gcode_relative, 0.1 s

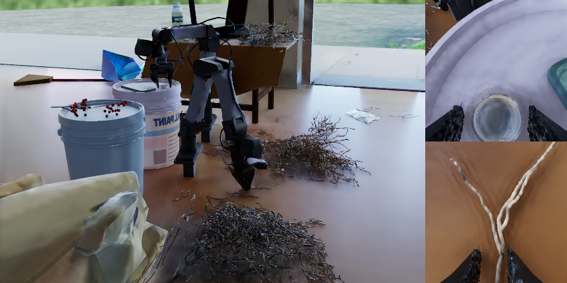R 241 -345 14, 20 13 -97, 53 -85 -1, 23. L -135 -40 336, 29 -64 -71, -91 -41 -1, 51. Camera 388 -2210 820, -14 94 -32, 99 14 -1

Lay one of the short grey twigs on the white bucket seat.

T1 G91 G1 X0.0 Y0.1 Z0.5 A0.0 B0.0 C0.0 S14.5
T2 G91 G1 X0.0 Y0.0 Z0.0 A0.0 B0.0 C0.0 S52.3
